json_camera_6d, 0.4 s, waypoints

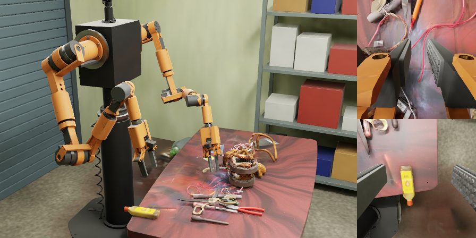R -107 196 1542, 23 94 24, -39 31 -86, 73. L 165 227 1887, 12 98 -15, -88 18 44, 20. Camera 939, 0 -94 -34
{"right": {"position": [-0.107, 0.196, 1.542], "rotation": [0.889, -0.108, -0.445, -0.394, 0.314, -0.864], "gripper": 0.073}, "left": {"position": [0.165, 0.227, 1.887], "rotation": [-0.461, -0.076, -0.884, -0.879, 0.175, 0.444], "gripper": 0.020}}

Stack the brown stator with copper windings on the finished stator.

{"right": {"position": [-0.107, 0.196, 1.542], "rotation": [0.889, -0.108, -0.445, -0.394, 0.314, -0.864], "gripper": 0.073}, "left": {"position": [0.163, 0.232, 1.890], "rotation": [-0.460, -0.071, -0.885, -0.879, 0.173, 0.443], "gripper": 0.022}}
